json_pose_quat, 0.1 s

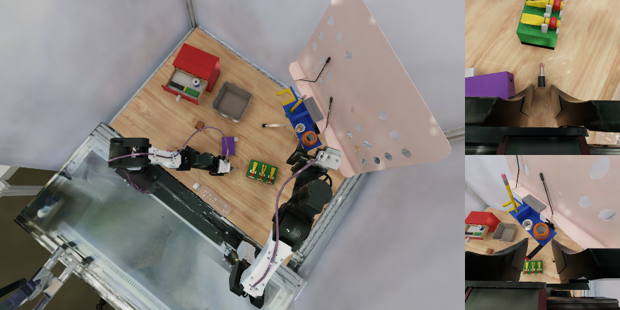R 410 -226 434, 93 28 -25, 29 -96 0, 53. L 242 -34 19, 43 -75 -51, -87 -50 0, 39. Camera 170 -107 1087, 13 8 -99, 60 -80 1
{"right": {"position": [0.410, -0.226, 0.434], "rotation": [0.092, -0.781, -0.115, -0.607], "gripper": 0.053}, "left": {"position": [0.242, -0.034, 0.019], "rotation": [0.248, 0.752, -0.435, 0.429], "gripper": 0.039}}

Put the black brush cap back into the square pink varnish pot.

{"right": {"rotation": [0.093, -0.780, -0.114, -0.608], "gripper": 0.052}, "left": {"position": [0.248, -0.042, 0.022], "rotation": [0.252, 0.747, -0.432, 0.438], "gripper": 0.040}}
